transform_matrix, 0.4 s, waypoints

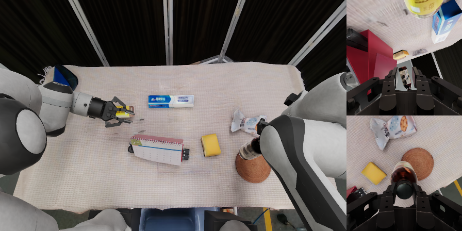R 332 -287 271, -3 1 -100, -53 -85 1, 27. L 433 213 130, -7 -92 -38, 94 -18 28, 26. Camera 164 0 860, 37 4 -93, 8 -100 -1
right matrix: 0.847 -0.531 -0.029 0.332 -0.531 -0.847 0.007 -0.287 -0.028 0.010 -1.000 0.271; gripper: 0.027
left matrix: 0.331 0.941 -0.066 0.433 0.340 -0.184 -0.922 0.213 -0.880 0.283 -0.381 0.130; gripper: 0.026

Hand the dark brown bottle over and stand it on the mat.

right matrix: 0.874 -0.485 0.012 0.298 -0.485 -0.874 0.001 -0.342 0.010 -0.007 -1.000 0.213; gripper: 0.000
left matrix: 0.224 0.972 0.075 0.360 0.491 -0.046 -0.870 0.246 -0.842 0.232 -0.488 0.086
